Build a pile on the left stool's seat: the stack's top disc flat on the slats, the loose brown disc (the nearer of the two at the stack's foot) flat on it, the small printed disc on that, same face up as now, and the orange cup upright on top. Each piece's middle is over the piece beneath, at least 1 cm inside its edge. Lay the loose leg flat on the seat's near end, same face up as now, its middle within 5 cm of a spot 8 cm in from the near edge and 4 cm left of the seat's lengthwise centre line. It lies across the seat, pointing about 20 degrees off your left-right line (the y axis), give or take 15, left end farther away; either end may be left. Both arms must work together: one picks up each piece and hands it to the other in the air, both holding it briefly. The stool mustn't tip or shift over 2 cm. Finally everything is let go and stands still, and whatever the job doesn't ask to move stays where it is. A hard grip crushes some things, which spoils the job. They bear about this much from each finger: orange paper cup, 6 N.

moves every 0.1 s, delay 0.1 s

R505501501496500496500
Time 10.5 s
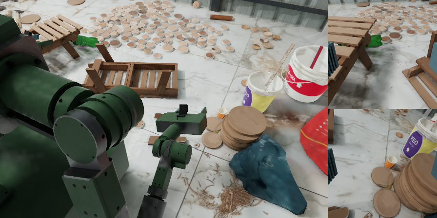C548 R526669401543538582589468468086e481663262 L354663510543533584589502454086e285676385

R510504503493500491500 L502500500
R522506506485500482500 L502500500
R530508508477501475500
R536507511473500472500
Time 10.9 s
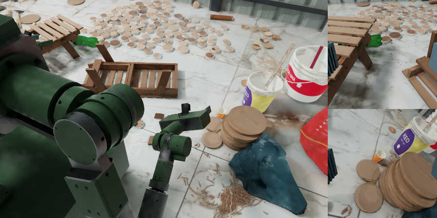C548 R532671402551543574580445476086e484666269 L354663510543533584589502454086e285676385

R537508511470499472500
R537507511469499475500
R534507511470498479500
R525503508479499486500
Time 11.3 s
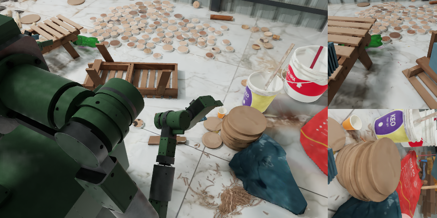C548 R547676405568549555552415511086e495672288 L354663510543533584589502454086e285676385

R515501505488500492500
R507501503494499496500
R503500502
hold
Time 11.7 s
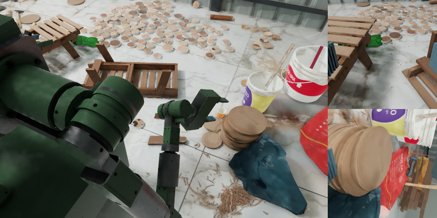C548 R552677407573550547542413526086e501673296 L354663510543533584589502454086e285676385

hold
hold
R507503501500502500460
R514505502500504500460
R531510504500507500469
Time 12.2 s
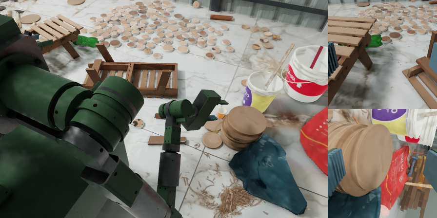C548 R554678407574550545543413526061e502673297 L354663510543533584589502454086e285676385

R546515506500510500488
R555518507500512500494
R558520507499513500500
R546516507500510500500
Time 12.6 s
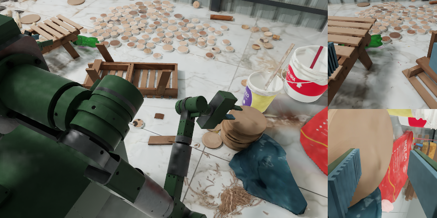C548 R574685409580550533546413519042e505673305 L354663510543533584589502454086e285676385

R533514506501508499500
R517514503500504499500
R505514502
R496508499
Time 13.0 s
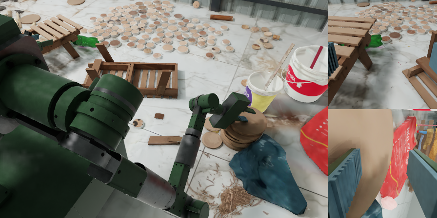C548 R587690411583549526547413514041e506673313 L354663510543533584589502454086e285676385

R489503496
R479503493
R473503492
R470503491
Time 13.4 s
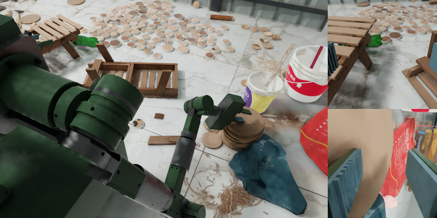C548 R581691409584548526546412514039e503674311 L354663510543533584589502454086e285676385

R470502490
R477503492
R484503495
R488497497
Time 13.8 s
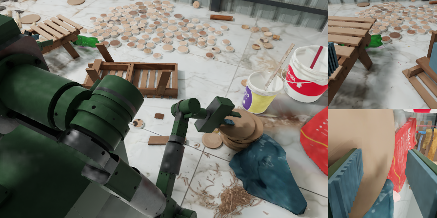C548 R571691406584548526546412514039e497676307 L354663510543533584589502454086e285676385

R490492497
R481490494
R472491491
R461498489501500497505
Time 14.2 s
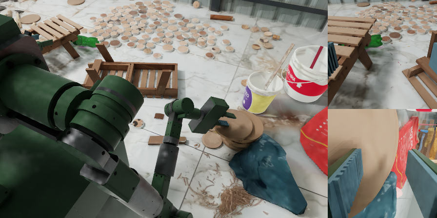C548 R564689404583549525547413514039e493676305 L354663510543533584589502454086e285676385

R454505486502500494505
R459515488504500484500
R469520491507500476500
R478518494504499481500
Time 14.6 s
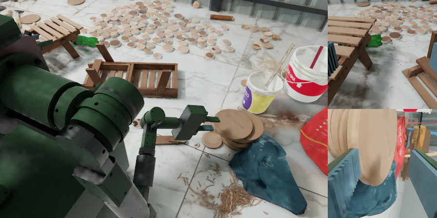C548 R547691399591532527531405507044e482677297 L354663510543533584589502454086e285676385

R487510497502499488500
R495505499501499494500
hold
hold
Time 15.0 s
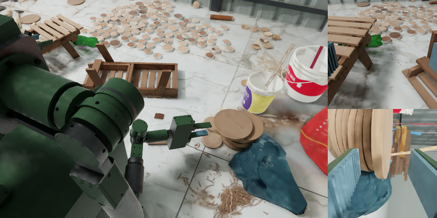C548 R543695397594517529516401504044e478677294 L354663510543533584589502454086e285676385

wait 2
R506503502501500496500
R512505504503500491500
R520506507503500489500
R526507510503500489500
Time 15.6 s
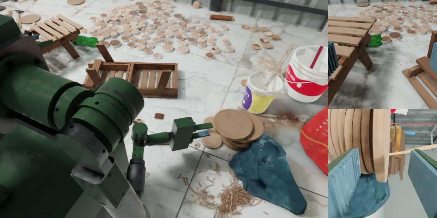C548 R546697398595508529508400501044e480677295 L354663510543533584589502454086e285676385

R523504509502500493500
R517501506
R510500503500500500460
R503500501500500500460
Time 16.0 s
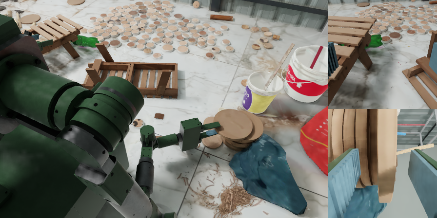C548 R554699401596500529500400499036e485678300 L354663510543533584589502454086e285676385

R500500500500500500472
R500500500500500500488
R500500500500500500488
R500500500500500500488
R499493500 L508497499501503504460
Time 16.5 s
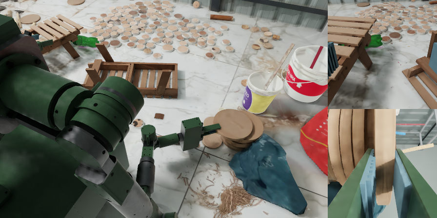C548 R555698401596500529500400499013e485677300 L354663510543533584589502454086e285676386

R497487500 L515494498503505507460
R492479508499497501490 L531485497506511514474
R487471517499494502490 L546478495509517521492
R480474533499489504490 L553473495512520525500
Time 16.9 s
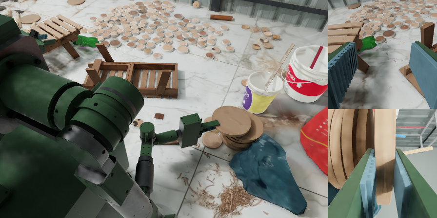C548 R552693404595502532502400501013e485677299 L364660509548537580580519443048e285677397

R474476548498485505490 L558471493514523527500
R471476554497484505490 L558469493515524526500
R469475555497484505490 L557469492516524525500
R467476552498483505490 L554469492517523523500
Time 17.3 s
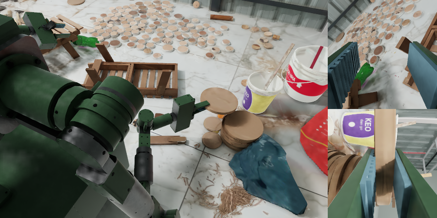C548 R541683423585510551508401507013e487678303 L388647506558542570542558430045e289672431

R465476551498483505490 L553468492517524523500
R462477552498483505490 L550470492516523521500e529456571
R460477552498482505490 L545471492516522518500
R459478548498482505490 L530479495512515512500
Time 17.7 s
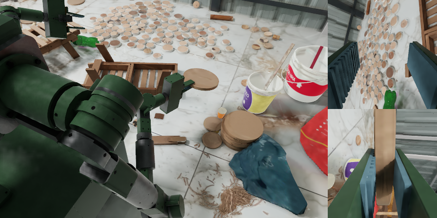C548 R525674446568519571513402514013e490678314 L411636501566547558495580441045e301658461

R457477548498482505490 L519487497507509507500
R454479547498482505490 L509495498503504504500e513499501
R453478546498482505490 L502497500e509507493
R452480542498482505490
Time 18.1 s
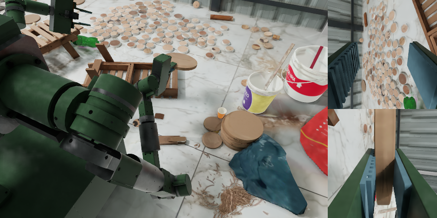C548 R506666466545527585516404522013e496675329 L418631500568549554479584450045e307651469

R450479542498481504490
R449479540498481504490
R448479537498481505490 Le503506493
R446477535499480505490 Le504507492
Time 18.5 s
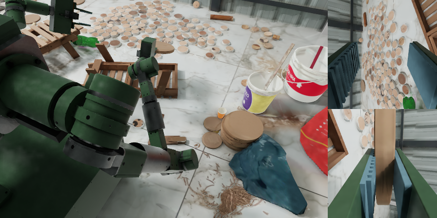C548 R484658483517533593516406531013e502669346 L418632500568550554479584450045e308652468

R446476533499480505490
R445474531498480505490
R443472529499480505490
R451476522499483504490
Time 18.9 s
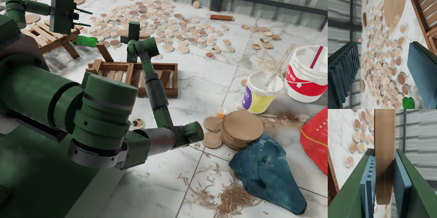C548 R460649496486536592513408538013e507660363 L418632500568550554479584450045e309653467

R458479517499485504490
R471483512500489503490 Le503506494
R483488507500493502490 Le503506493
R492495503500497501490
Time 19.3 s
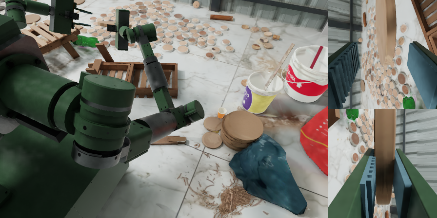C548 R444641502466536587510409541013e508652375 L418632500568550554479584450045e310654466

R498497501e496501501
hold
hold
hold
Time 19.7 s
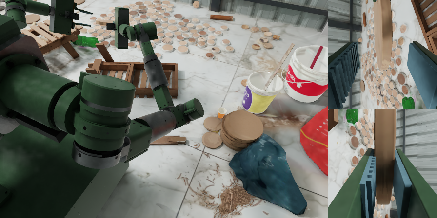C548 R443640503465535587510409541013e507651376 L418632500568550554479584450045e310654465

hold
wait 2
L505506504503499497500
L510511508506499494500
L516519513506498493500
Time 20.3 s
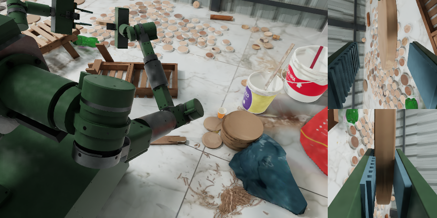C548 R443640503465535587510409541013e507651376 L419632502569545556482586452045e309657463

L522521517507497493500
L519517514505499496500
L513510510
L507504506500500500460e506502497
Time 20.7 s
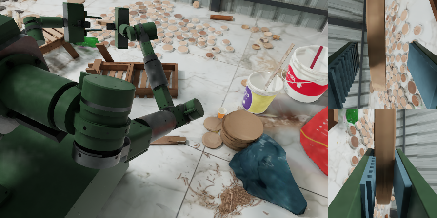C548 R443640503465535587510409541013e507651376 L427641507571536561489591459045e307662455

L502499502500500499460e505503496
L501500500499500499472
L501501500500500500488
L500500500500500500488
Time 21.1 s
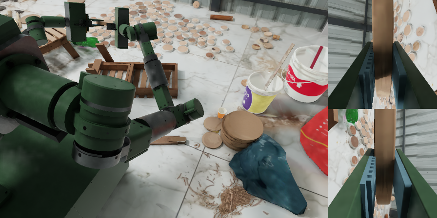C548 R443640503465535587510409541013e507651376 L428640509571535561490591459013e309663455

L500500500500500500488
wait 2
R500500500500500500532
R500500500500500500532
R503498493500500500521
R506495487
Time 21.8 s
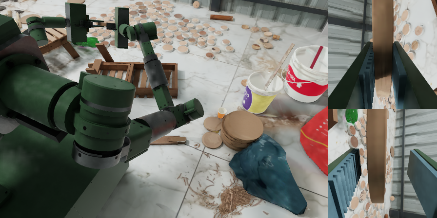C548 R443639503464535587510409540044e508651375 L428642509571536561489590458013e309663454

R512495474498500499522 L495502507501496500490
R519497462496500498522e515508479 L490504514502493500490
R527513456490501497508e520506477 L475510527505485499490
R531529453485501495500 L462515539508478499490
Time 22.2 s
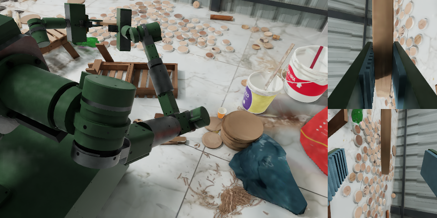C548 R449638490465539585508411545067e513653369 L424642514565534568494592461013e309665451

R534535452483501494500 L450519539510474500490
R534536451482501494500 L442518536510473501490
R535536451481501494500 L436519528510472502490
R535535451482501494500 L432520522510472504490
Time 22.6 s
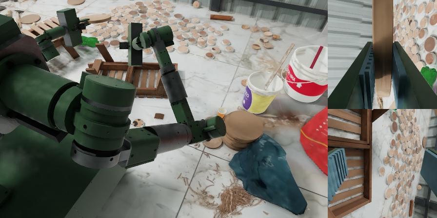C548 R462652469470563572502425566067e524652360 L402650529534522592506597475013e308672437

R535535450482501493500 L431519512509472505490
R534536450482502493500 L429518505508472505490
R534535450482502494500 L430517495508472506490
R534535450482501494500 L430517488508472507490
